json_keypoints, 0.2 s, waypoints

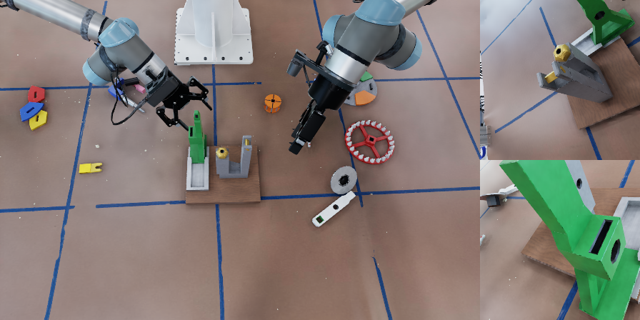R 372 -52 51, 36 61 -70, 45 -78 -44, 87. L 546 165 200, 47 -45 -76, -72 30 -62, 88. Camera 863 -5 804, -43 7 -90, 7 100 4
{"right": {"points": [328.0, -125.6, 135.7, 347.7, -10.9, 75.0, 395.3, -93.6, 27.6]}, "left": {"points": [490.4, 219.2, 291.5, 507.3, 181.5, 166.7, 585.1, 148.9, 233.4]}}

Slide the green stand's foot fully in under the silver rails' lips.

{"right": {"points": [328.1, -125.1, 134.2, 348.1, -10.4, 73.2, 395.6, -94.3, 25.7]}, "left": {"points": [490.4, 219.2, 291.5, 507.5, 181.5, 166.9, 584.9, 149.0, 233.1]}}
